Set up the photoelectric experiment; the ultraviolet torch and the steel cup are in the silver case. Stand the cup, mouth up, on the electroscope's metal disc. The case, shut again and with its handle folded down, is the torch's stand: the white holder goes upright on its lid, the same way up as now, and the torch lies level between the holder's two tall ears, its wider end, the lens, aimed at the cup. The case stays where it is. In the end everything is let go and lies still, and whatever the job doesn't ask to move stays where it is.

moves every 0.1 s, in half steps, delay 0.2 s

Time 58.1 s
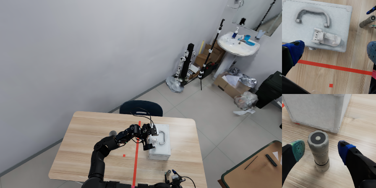C551 R550791308475533591596500526050e548731231 L522736343560580505507501400095e444711319

R500504496500500498484
R500504494500500498484
R500502496500500500460
R500500498500500500464
R500502498500500500475
R500500498500500500475
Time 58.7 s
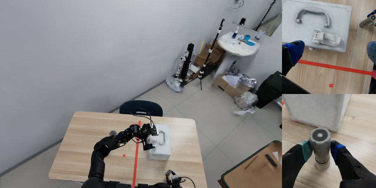C551 R550792308475533591596499526026e548731231 L522736343560580505507501400095e444711319

R500500498498500500475
hold
hold
R502490502
R500478502
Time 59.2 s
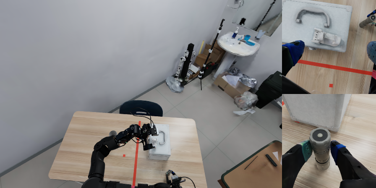C551 R550792308475533591596500526026e548730230 L522736343560580505507501400095e444711319

R502472500
R504468502
R504478502
R502488502
R502494502
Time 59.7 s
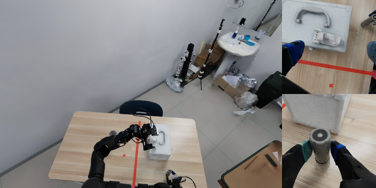C551 R550788307475534591596499526026e548728228 L522736343560580505507501400095e444711319

R502494502
R502494502
R502494502
R502496502
hold
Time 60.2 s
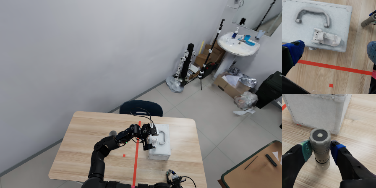C551 R550787307475534591596499526026e548728227 L522736343560580505507501400095e444711319

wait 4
R500486502497506512490
R498470506494512524490
R497448512491518541490
R493434514490524555490
R491424515488524559490e517456477
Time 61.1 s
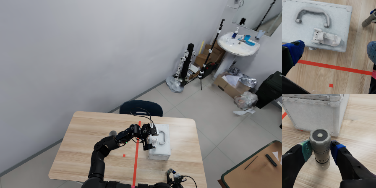C551 R551782309477535591597517518026e549725225 L522736343560580505507501400095e444711319

R491422515488524559490e527450480
R489426515486522557490
R489428515486524557490
R487432519486522557490
R487434523486522557490
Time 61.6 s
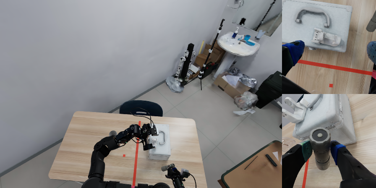C551 R550763313481534592574566490026e546720222 L522736343560580505507501400095e444711319

R488438533488526559490e301656551
R489432545491536569490
R474438564493534571490
R469454572494530563490
R459480579491520551490e464546593
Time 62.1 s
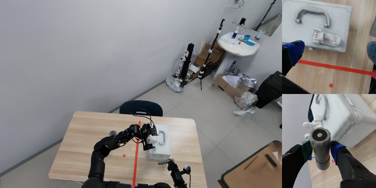C551 R547751320483539591526590466026e524736230 L522736343560580505507501400095e444711319

R452490587495514540490e459540601
R452496589500508524490
R457508583501502512490
R466510564500498506490
R471508550
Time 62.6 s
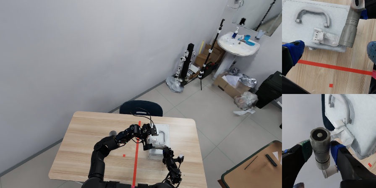C551 R539749340485539591497592460026e518745248 L522736343560580505507501400095e444711319

R482506527
R487504511
R492504503
R492502503
R492502503
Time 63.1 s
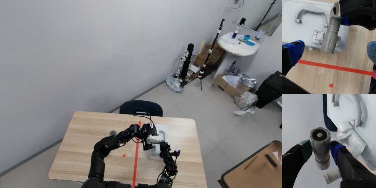C551 R536750346484539591496592460027e517747254 L522736343560580505507501400095e444711319

R492502503
R494502502
hold
hold
hold
hold
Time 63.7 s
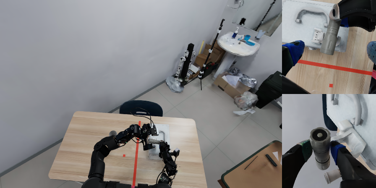C551 R535751346483539591496592460027e516746254 L522736343560580505507501400095e444711319

R502514500
R506528502
R504540500
R504546498
R500538498
R498532496
R498516498
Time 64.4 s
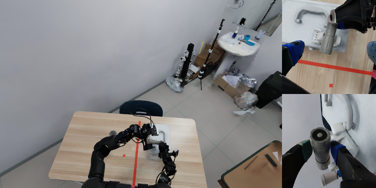C551 R535758347483538591496592461027e516746254 L522736343560580505507501400095e444711319

R500508496
hold
hold
hold
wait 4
R500504500
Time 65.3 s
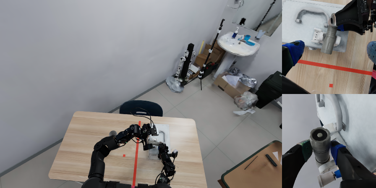C551 R534761347483539591496592460027e515746253 L522736343560580505507501400095e444711319

R498508500
R498510500
R498512500
R498506500e510500493
Re510500493
hold
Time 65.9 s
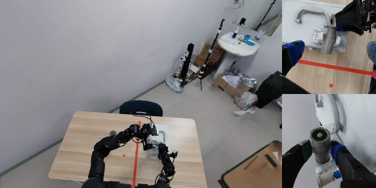C551 R534762347484538591495592461027e515746253 L522736343560580505507501400095e444711319

hold
hold
R500502498
R498502496
hold
hold
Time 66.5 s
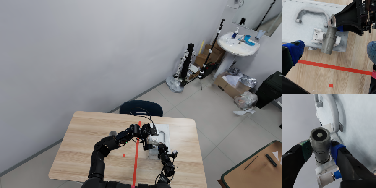C551 R534762347483538591495592461027e515746252 L522736343560580505507501400095e444711319

hold
hold
R500500500500500500514
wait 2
R500500500500500500490
R500500500500500500488
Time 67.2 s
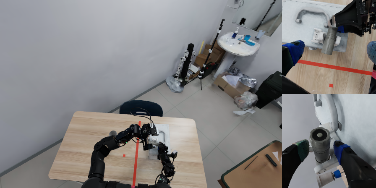C551 R534762347483538591495592461039e515746252 L522736343560580505507501400095e444711319

R500500500500500500492
hold
hold
hold
hold
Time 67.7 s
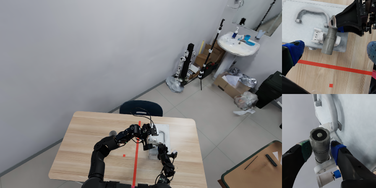C551 R534762347483538591495592461028e515746252 L522736343560580505507501400095e444711319

R500500500500500500505
R500500500500500500505
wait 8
R502498498500500500509
R502494494500500500509
R503492488500500500505
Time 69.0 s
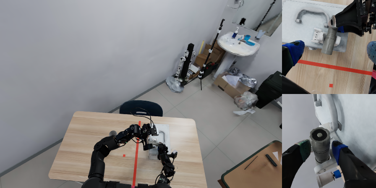C551 R534762346483538591495592461035e515746252 L522736343560580505507501400095e444711319

R505490484
R508486467
R513480455
R516484437500502500513
R517490429500502500513
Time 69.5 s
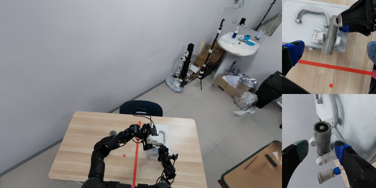C551 R534760340482538591496592461040e515745247 L522736343560580505507501400095e444711319

R516498437498502498516
R513498453500502498509
R507496478502500500505
R503500492
hold
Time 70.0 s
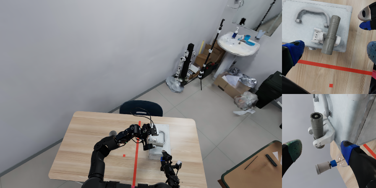C551 R537759327483539590496591460059e513741238 L522736343560580505507501400095e444711319

hold
hold
hold
hold
hold
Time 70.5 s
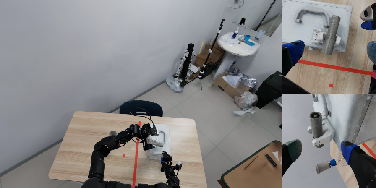C551 R537759328483539591496592460059e513741237 L522736343560580505507501400095e444711319

hold
hold
hold
hold
hold
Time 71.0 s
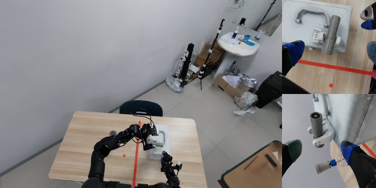C551 R537758327483539591496592460059e513741237 L522736343560580505507501400095e444711319

hold
hold
hold
hold
hold
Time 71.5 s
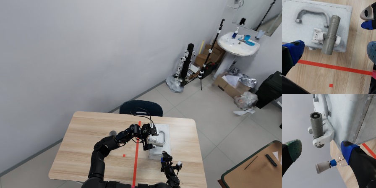C551 R537758327483539591496592460059e513741237 L522736343560580505507501400095e444711319

done
